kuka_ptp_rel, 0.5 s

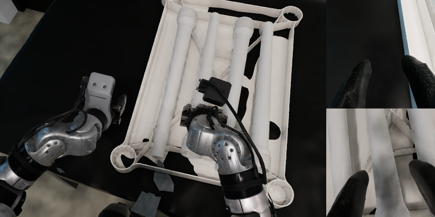R joints -51 -10 23 11 83 59 -63, 374 -24 105, 62 12 -78, 14 -99 -3, 48. L joints -18 46 -13 -22 -80 49 59, 338 181 99, 78 11 -61, 14 -99 0, 35. Camera 89 -38 714, 39 15 -91, 35 -94 0

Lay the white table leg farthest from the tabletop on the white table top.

R: PTP_REL {A1 11.63, A2 -12.79, A3 -6.12, A4 -19.50, A5 3.08, A6 3.65, A7 2.06}
R: GRIP(47.3)
L: GRIP(35.8)
